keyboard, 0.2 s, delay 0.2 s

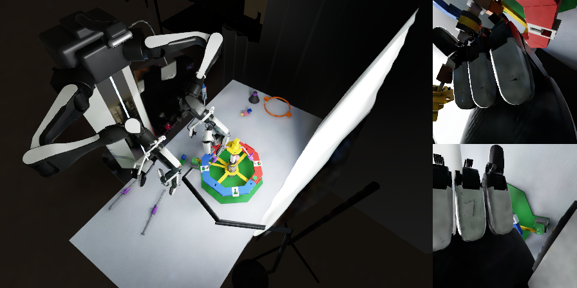R -217 800 321, -34 83 -43, -94 -30 17, 91, tips 35 126 70, 36 8 77, 23 74 8, 39 72 -5, 53 72 -17. L -13 854 506, 10 6 -99, 86 50 12, 26, tips 30 -99 71, 31 -47 73, 20 -74 9, 32 -73 -5, 47 -73 -20. Camera 1024, 0 84 54, 100 0 0

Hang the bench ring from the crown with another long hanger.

R> a20 f18 s13 i1 e3 l2 z4 L> z7
